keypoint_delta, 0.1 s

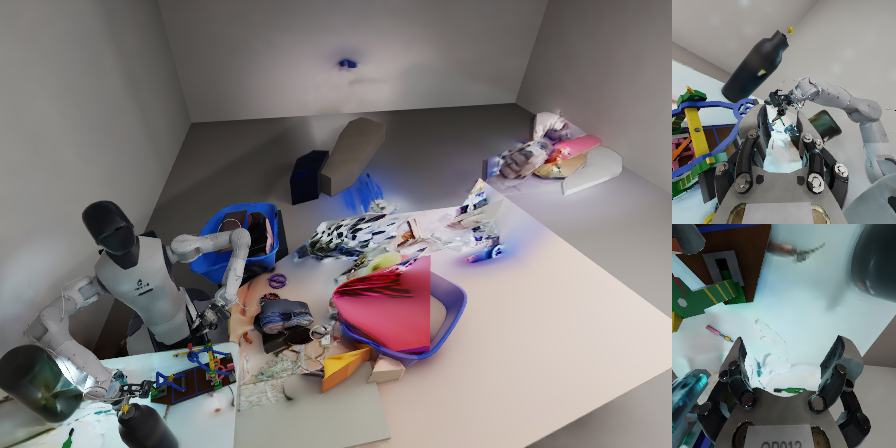R -865 1521 633, 21 98 1, 27 -4 -96, 108. L -633 1327 893, -29 -17 -94, -56 -76 31, 35. Camera 1658, 0 62 78, 100 0 0

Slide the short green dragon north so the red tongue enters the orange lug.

R492544505524486523464514505 L500500500497497502502504499
